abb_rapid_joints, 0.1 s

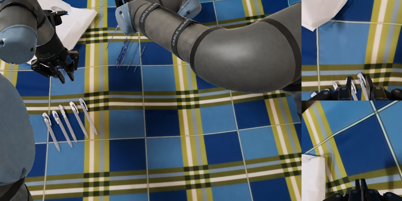R joints -65 -140 -67 -39 110 51, 808 15 53, 20 46 -87, -34 -80 -50, 6. L joints -83 -110 -104 -62 80 1, 563 186 74, -7 -18 -98, 9 -98 18, 25. Camera 2 -2 844, 51 -5 -86, -9 -100 1
T_ROB_R: MoveAbsJ [-65.4,-140.2,-67.0,-39.5,109.9,51.4], vmax, fine, tool0;
T_ROB_R: g_MoveTo 5.6;
T_ROB_L: MoveAbsJ [-83.5,-109.5,-103.6,-62.1,80.1,1.4], vmax, fine, tool0;
T_ROB_L: g_MoveTo 24.7;

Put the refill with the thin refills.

T_ROB_R: g_MoveTo 0.0;
T_ROB_L: MoveAbsJ [-85.8,-123.6,-81.2,-74.9,71.5,15.1], vmax, fine, tool0;
T_ROB_L: g_MoveTo 24.4;
